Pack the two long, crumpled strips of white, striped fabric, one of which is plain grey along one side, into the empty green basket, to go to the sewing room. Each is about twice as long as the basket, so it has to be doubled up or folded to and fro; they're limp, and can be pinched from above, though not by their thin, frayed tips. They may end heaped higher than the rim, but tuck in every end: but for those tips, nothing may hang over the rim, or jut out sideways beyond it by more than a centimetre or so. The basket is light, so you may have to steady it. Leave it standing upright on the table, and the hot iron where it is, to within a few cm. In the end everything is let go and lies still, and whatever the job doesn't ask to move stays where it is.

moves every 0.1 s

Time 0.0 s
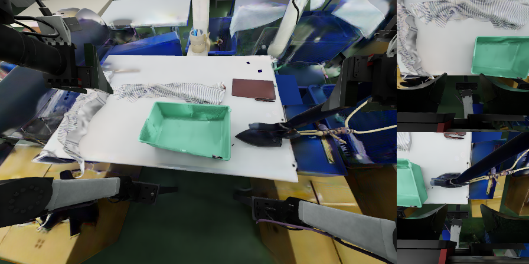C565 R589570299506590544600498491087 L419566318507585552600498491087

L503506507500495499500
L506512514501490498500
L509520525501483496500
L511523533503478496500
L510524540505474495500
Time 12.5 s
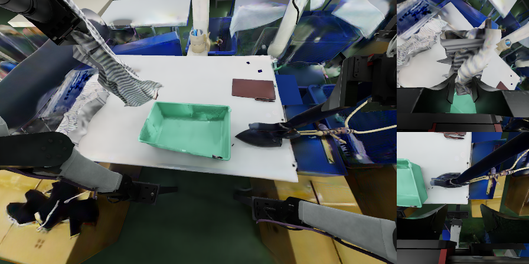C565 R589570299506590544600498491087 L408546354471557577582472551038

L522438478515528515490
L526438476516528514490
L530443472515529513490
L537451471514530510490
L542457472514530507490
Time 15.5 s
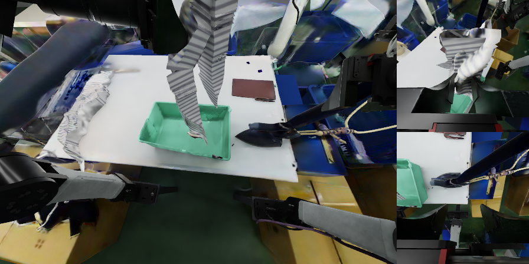C565 R589570299506590544600498491087 L494536318586536536542490410038

L526473475512514492490
L523475479511512492490
L523478480510512492490
L522480481509512493490
L519480484508510493490
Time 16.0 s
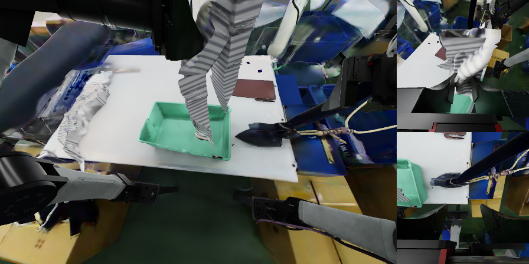C565 R589570299506590544600498491087 L501536313590533528532493406038

L517480485508509493490
L516480487507509493490
L515481487507509493490
L515482487507509494490
L515481486507509494490
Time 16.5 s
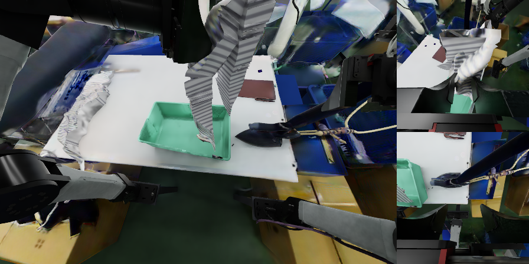C565 R589570299506590544600498491087 L505536312591532524528493404038

L513480487507508493490
L509478489507506493490
L507476490508506493490
L506477490507505493490
L506477489507505493490
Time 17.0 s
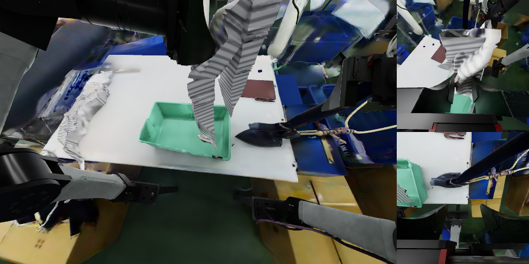C565 R589570299506590544600498491087 L506537311592532523526493404038

L506477489507505493490
L505479490506505494490
L501482493505503495490
L499485495504502496490
L498487496504501497490
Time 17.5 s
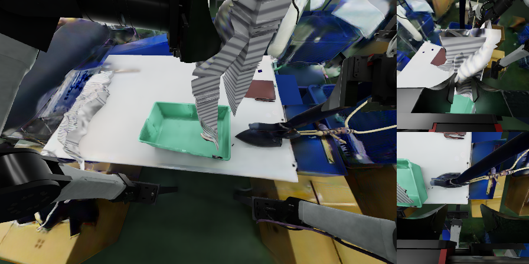C565 R589570299506590544600498491087 L509534310594528519521496402038

L497490496503500498490
L496491496
L497494497
L498497499
hold
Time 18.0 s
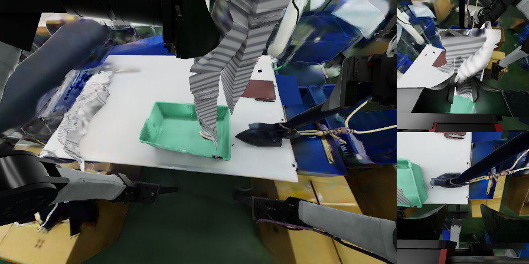C565 R589570299506590544600498491087 L508531308595525520521498402038

L500504502
L500504502
L501504502
L501503502
L500503502
L500503502
L500503502
L500503502
L501517499499501503490
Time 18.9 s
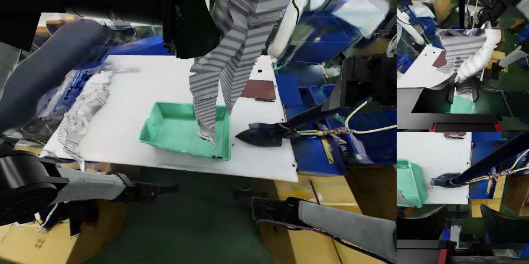C565 R589570299506590544600498491087 L508531308595525520521498402038

L502530497498502506490
L498544496497503509490
L494548495498504509490
L490541495500503508490
L479531496501504506490
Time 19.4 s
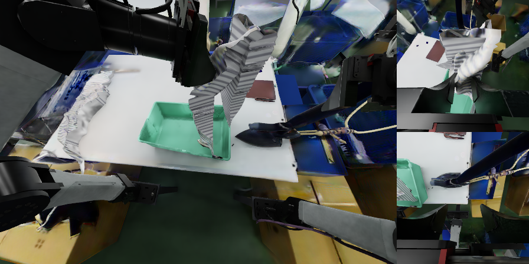C565 R589570299506590544600498491087 L507547307592537515518496402038

L469522500502505505490
L463520501501506504490
L458525500499506506490
L457532494496508507490
L458533491494509508490
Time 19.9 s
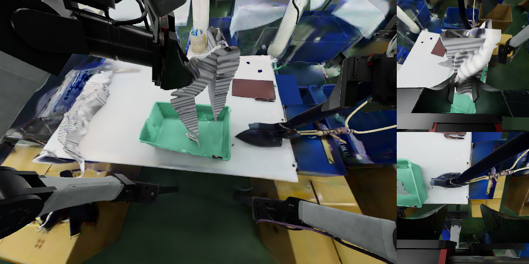C565 R589570299506590544600498491087 L493553311590540515515503401038

L461538489493510508490
L465541487493511507490
L469543485492511506490
L478534484492509504490
L487531484492508503490
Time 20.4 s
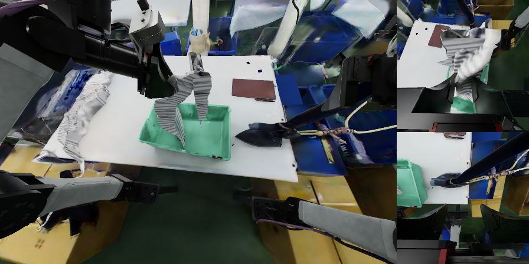C565 R589570299506590544600498491087 L482563312588547509508505400038

L494530484492508502490
L495531485491507502490
L495528486491505502490
L495525487491504501490
L495522488491504501490
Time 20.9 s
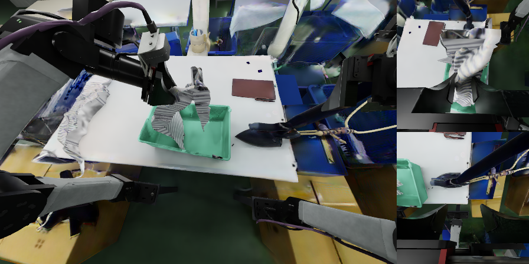C565 R589570299506590544600498491087 L481570311586550504502505400038

L496520489491503500490
L496519489491503500490
L496521489491503500490
L496519490491503500490
L496515491491502499490
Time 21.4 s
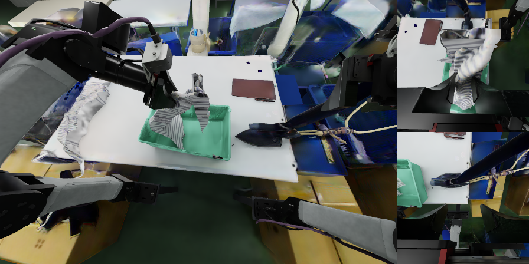C565 R589570299506590544600498491087 L481573310586551502499505400037

L497512491491501499490
L497512491491501499490
L497512491491501499490
L497512491491501499490
L498509492492501499490
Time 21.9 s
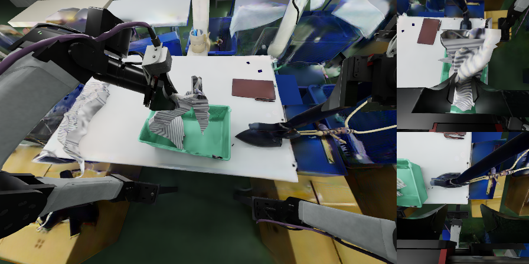C565 R589570299506590544600498491087 L480575310586550500498502400037

L499506493494501500490
L499504494495501500490
L499504496496500501490
L499504498497500501490
L499504499
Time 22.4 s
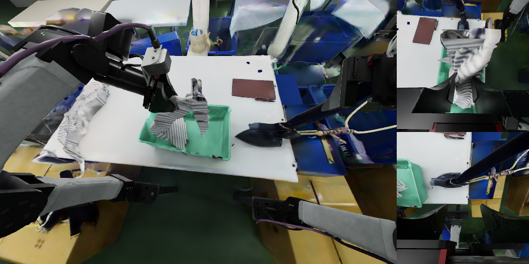C565 R589570299506590544600498491087 L480576308587550497497498400037

L499502500
hold
hold
hold
hold
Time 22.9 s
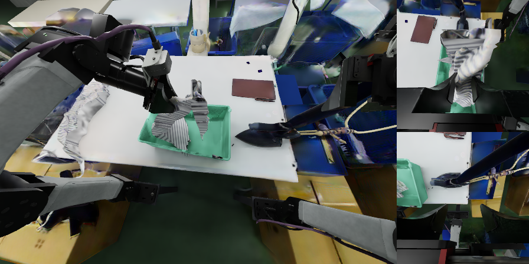C565 R589570299506590544600498491087 L480577308586550496497497400037

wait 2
L500512503
L500524505501502500490
L499533507501503500490
L501531510504504499490
L502527511506503498490
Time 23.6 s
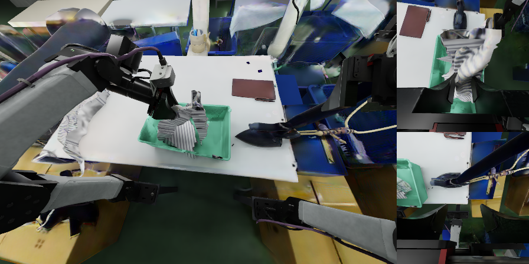C565 R589570299506590544600498491087 L479587307585552492495492400037

L503525510506503499490
L502524510506503499490
L502523511506503499490
L500528509505502501490
L498535509504501504490
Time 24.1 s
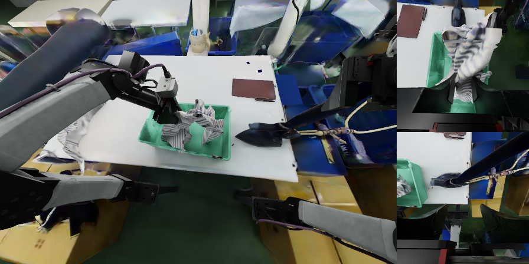C565 R589570299506590544600498491087 L480596308586550489491493401037

L500534510505501505490
L501535510506500507490
L505545507505500512490
L509544507506501513490
L513537507507502513490
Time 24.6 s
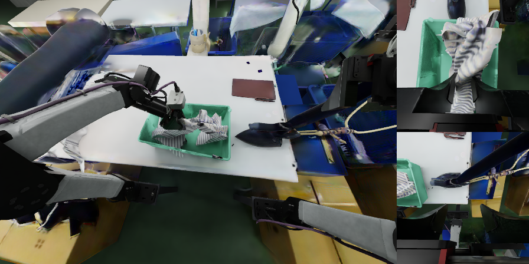C565 R589570299506590544600498491087 L481609308582556487488493401037

L512532508507500512490
L510527509506499510490
L508523508506498509490
L507520508505498508490
L506517507505498507490
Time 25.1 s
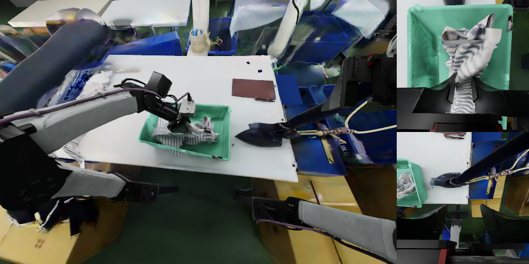C565 R589570299506590544600498491087 L484617308576563486486495401037

L506515507504498507490
L504517506504498507490
L503519505503498508490
L502521505503497509490
L501520504503497509490
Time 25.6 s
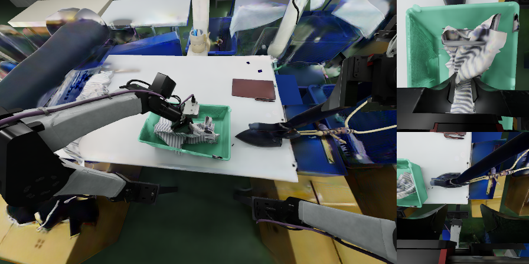C565 R589570299506590544600498491087 L486620309575565487486497401033

L500517503502497508490
L499512503502498506471
L499511503502498506471
L499510503502498505471
L499509503502498505490
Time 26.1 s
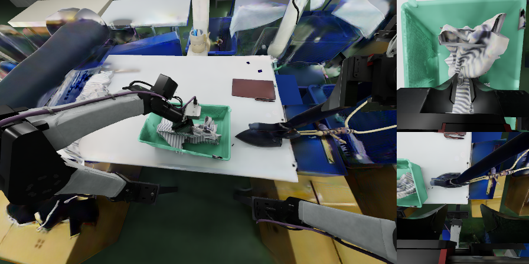C565 R589570299506590544600498491087 L486621309574567488486497401030

L499509502502498505490
L499508502501498504490
L498506502501498503490
L498504502
L498502501
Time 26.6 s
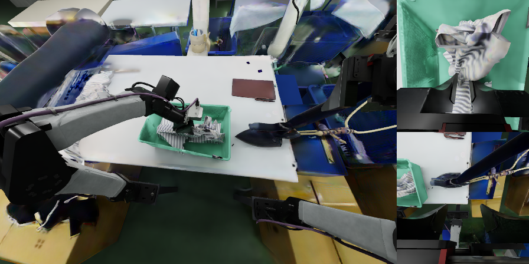C565 R589570299506590544600498491087 L487623309572569490488498401030

hold
hold
hold
hold
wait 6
L500500498499501500540
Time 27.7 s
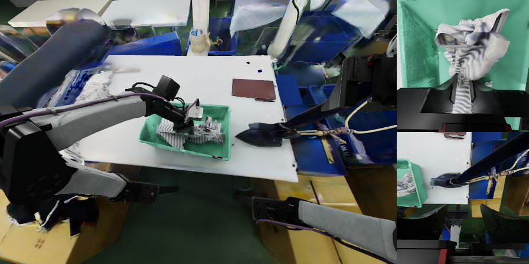C565 R589570299506590544600498491087 L487623309571570490488498401032

L500500498499501500540
L500499499500501500540
L502497499500501499512
L503495500500501498508
L503495500
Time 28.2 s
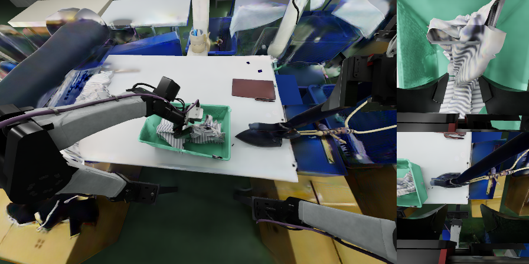C565 R589570299506590544600498491087 L486624309570571490488498401078

L502495500
L503496500
L503495500
L503495500
L503495501
L503496501
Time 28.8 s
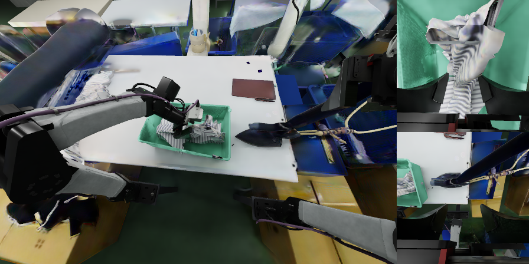C565 R589570299506590544600498491087 L486624309570571490488497401078

L503496501
L502496501
L502497502
L501497502
L501497502
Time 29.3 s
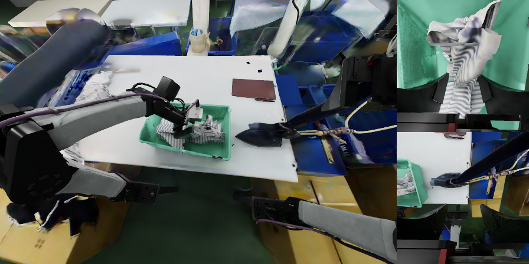C565 R589570299506590544600498491087 L486624309571570489488497401078

L501498502
hold
hold
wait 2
L494487501
L487473502
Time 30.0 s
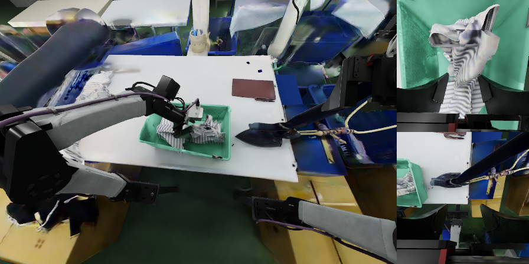C565 R589570299506590544600498491087 L486622309571570489487498401078

L476457504501499500500
L465446504501498501500
L453447504502495502500
L446454504502493503500
L445471502501491504500
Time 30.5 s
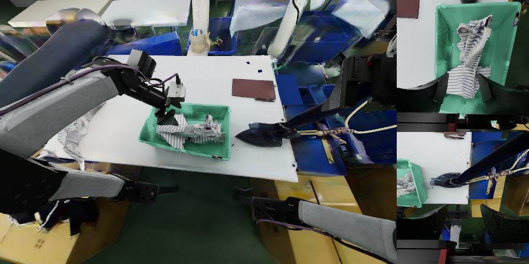C565 R589570299506590544600498491087 L472603317572570500496504400078

L450482501500491504500
L454487502501492504500
L469491500501495503500
L469489503502494504500
L466487505503493504500
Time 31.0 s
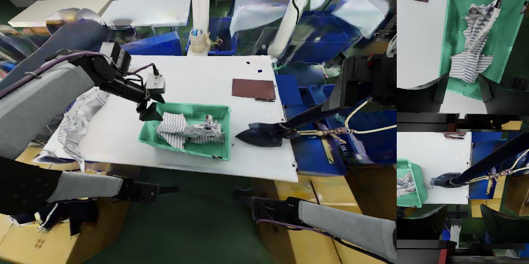C565 R589570299506590544600498491087 L458598320570571508506505400078

L457485509504491504500
L465489506504493504500
L466493504502492505509
L464496504501491505509
L456496508502488506505
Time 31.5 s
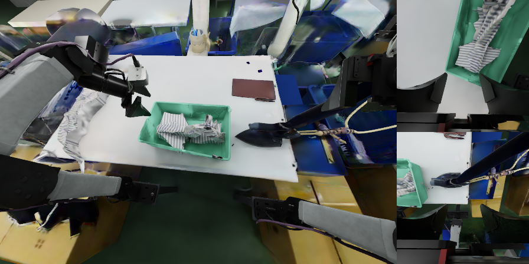C565 R589570299506590544600498491087 L444594325567571519518510402087

L463498506501490505500
L464503506500490506500
L462507506499488506500
L453510510498485506500
L463510508498488505500
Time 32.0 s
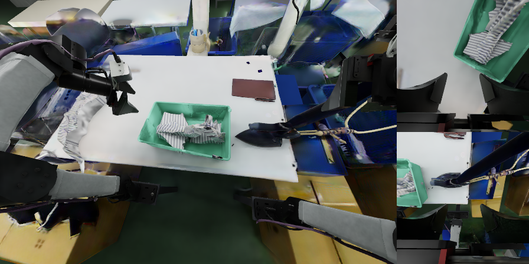C565 R589570299506590544600498491087 L430593329562572530532512406087

L464512510497488505500
L461514513497486505500
L453516516497483505500
L448517517497481506500
L448516519498481506500
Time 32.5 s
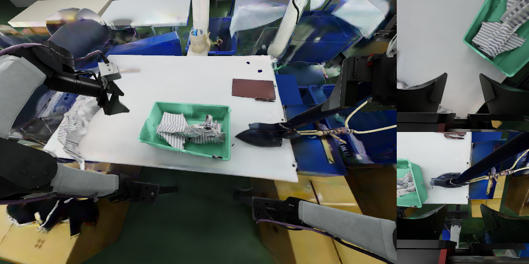C565 R589570299506590544600498491087 L417597332555574537547509412087

L448515520498480506500
L447514520498480506500
L446515520498479506500
L446515520498479505500
L445515519498479505500
